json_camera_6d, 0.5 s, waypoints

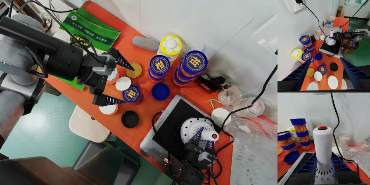R 286 161 690, 44 -86 27, 90 43 -8, 39. L -33 -23 507, 82 29 50, -23 96 -18, 103. Camera 885, 0 -18 -98
{"right": {"position": [0.286, 0.161, 0.690], "rotation": [0.047, -0.281, -0.959, 0.898, 0.432, -0.083], "gripper": 0.039}, "left": {"position": [-0.033, -0.023, 0.507], "rotation": [0.527, -0.028, -0.849, -0.234, 0.956, -0.177], "gripper": 0.103}}

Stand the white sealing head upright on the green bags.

{"right": {"position": [0.221, 0.066, 0.653], "rotation": [0.067, -0.207, -0.976, 0.969, 0.246, 0.015], "gripper": 0.000}, "left": {"position": [-0.033, -0.023, 0.507], "rotation": [0.527, -0.027, -0.849, -0.236, 0.955, -0.177], "gripper": 0.103}}
